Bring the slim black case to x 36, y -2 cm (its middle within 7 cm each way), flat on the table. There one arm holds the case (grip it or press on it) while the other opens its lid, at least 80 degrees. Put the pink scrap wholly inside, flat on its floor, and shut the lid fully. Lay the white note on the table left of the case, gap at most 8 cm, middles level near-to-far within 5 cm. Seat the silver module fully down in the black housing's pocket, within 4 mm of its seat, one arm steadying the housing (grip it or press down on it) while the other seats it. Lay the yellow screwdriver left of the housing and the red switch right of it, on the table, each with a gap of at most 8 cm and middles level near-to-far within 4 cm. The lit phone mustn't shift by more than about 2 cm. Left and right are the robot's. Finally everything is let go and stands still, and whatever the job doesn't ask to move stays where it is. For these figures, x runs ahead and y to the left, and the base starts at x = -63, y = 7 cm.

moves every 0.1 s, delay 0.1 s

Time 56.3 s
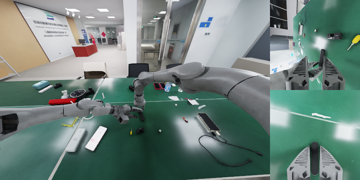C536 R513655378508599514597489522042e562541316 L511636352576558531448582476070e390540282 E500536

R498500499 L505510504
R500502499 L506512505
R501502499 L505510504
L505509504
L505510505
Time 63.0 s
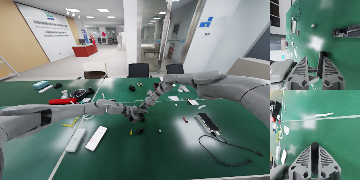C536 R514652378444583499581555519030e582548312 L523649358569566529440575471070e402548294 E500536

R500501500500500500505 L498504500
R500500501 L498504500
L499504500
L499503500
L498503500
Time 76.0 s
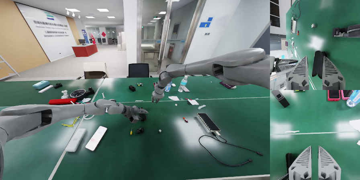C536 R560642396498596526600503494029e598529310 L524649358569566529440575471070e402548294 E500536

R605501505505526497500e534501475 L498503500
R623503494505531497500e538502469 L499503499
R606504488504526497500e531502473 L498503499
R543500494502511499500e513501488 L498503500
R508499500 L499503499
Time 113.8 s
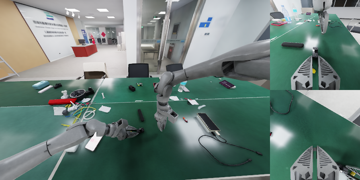C536 R552645324513598483419501441015e601523309 L505653324572565524533499406025e387563247 E500536

R498496501
R498497499
R498497498
R499496498
R499496499
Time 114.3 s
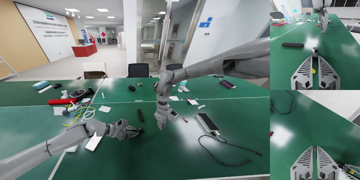C536 R552643324513598483419501441015e601521309 L505653324572565524533499406025e387563247 E500536

R500496499
R500496499
R500496499
R500496499e497493502
R500496499e496493502
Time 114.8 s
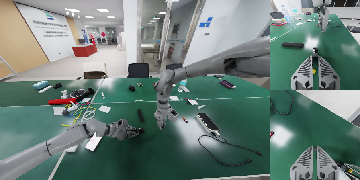C536 R552642324513598483419500441015e601520309 L505653324572565524533499406025e387563247 E500536

R498496501
R498498500
R498499499
R498499499
R498499499
hold
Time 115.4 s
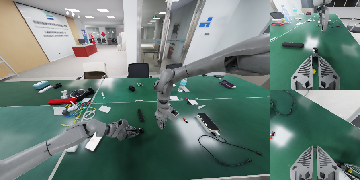C536 R552641324513598483420501441015e600519310 L505653324572565524533499406025e387563247 E500536

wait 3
R492501505500502500500e493502505
R471503516501507499500e479509512
R446506526503512499500e462518519
R425508523502514500500e451525520
R420507512500515500500e447528516
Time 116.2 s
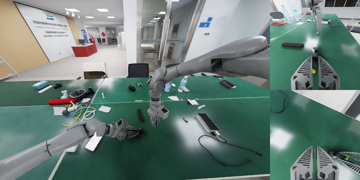C535 R540641329512598483414502449015e592521313 L505653324572565524533499406025e387563247 E500536

R428506501498513501500e453526510
R452504496497508501500e468519505
R480503497499503500500e486510502
R494502500
R498500500
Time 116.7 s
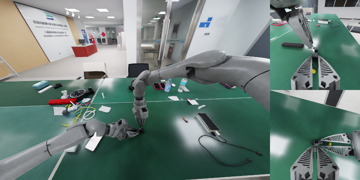C536 R512643331508598479406500467015e574531318 L505653324572565524533499406025e387563247 E500536

R498500501
R498500501
R498499502
hold
hold
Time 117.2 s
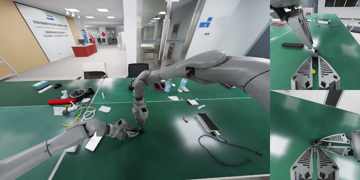C536 R512643331508598480406500467015e574531318 L505653324572565524533499406025e387563247 E500536

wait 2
R501501496499500502500
R501502492498501504500
R501502487497501507500
R502502486497501508500e524495496
R503502485497502508500e524496495
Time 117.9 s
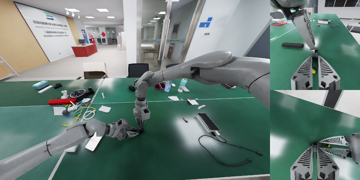C536 R511643327500597477406493467015e579531317 L505653324572565524533499406025e387563247 E500536

R505502487498502507500
R504504490498502507500
R504505492497501507500
R502506494498501504500
R500506497
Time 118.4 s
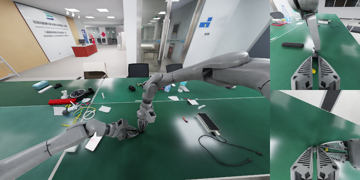C536 R513645322488596474407480470015e590532314 L505653324572565524533499406025e387563247 E500536

R498505498
R499505499
R499505500
R499504500
R500502500500500497500
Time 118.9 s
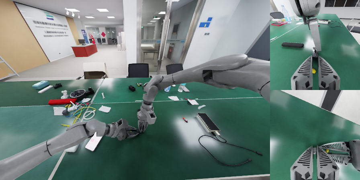C536 R513647322488596473407480470015e590533313 L505653324572565524533499406025e387563247 E500536

R500502501501500494500
R499502500502500491500
R499502500503500490500
R499503500503500490500
R499503499503500491500
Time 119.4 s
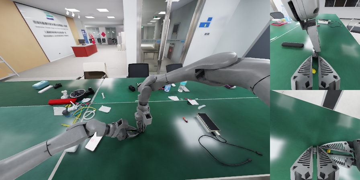C536 R513648322499597477405491469015e583532316 L505653324572565524533499406025e387563247 E500536

R499503500502500495500
R499503500
R499503500
R499503501e492494502
R499503500e493493502
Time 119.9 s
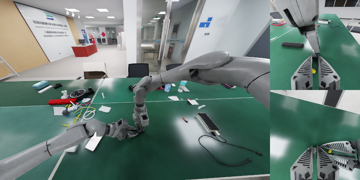C536 R512649323507598480405500469015e578531317 L505653324572565524533499406025e387563247 E500536

R499501500
R499501500500501500514
R500501500499501500509
R501501500
R502501500
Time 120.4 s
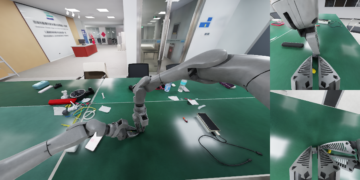C536 R512650323506598479405500469023e576530317 L505653324572565524533499406025e387563247 E500536

R502501500
R502501500
R502499500 L500500499500500500518
R501497500 L500500499500500500518
R500493500 L500500500500500500511
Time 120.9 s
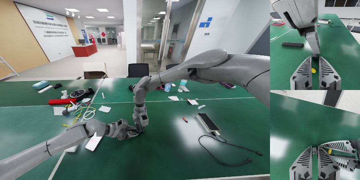C536 R512649323506598479405500469023e576529317 L504653324572565524533499406036e387563247 E500536

R500489499
R500486502 L498495500
R500485504 L496492499
R498489503e497487502 L497495497
R497489504500499500505e496487502 L496495496
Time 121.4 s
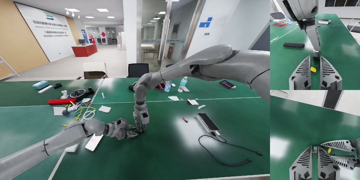C536 R513645323507597479405500470023e577526317 L503651324572565525533500406042e386561247 E500536

R500488508501499500505 L495491496
R500490507 L497492496
R500491505 L496492495
R500491504 L494489496
R499491505 L494491495
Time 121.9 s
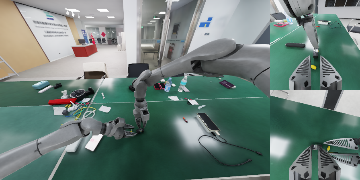C536 R513641326507598480405501469027e576522318 L500647323572565525533500406042e384556246 E500536

R498494504 L497495495e499500492
R497496502e495494501 L500497496e501506491
R496497501e495494501 L501500494
R498498501 L500499497
L500498498
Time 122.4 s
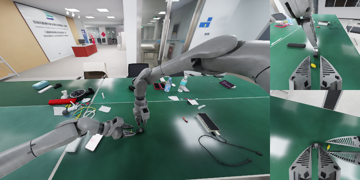C536 R513639327507598480405500469027e576520318 L498645322572565525533500406042e383555243 E500536

L500497498
L501497497e501504494
L501497497e501506493
L501499496
L500499497
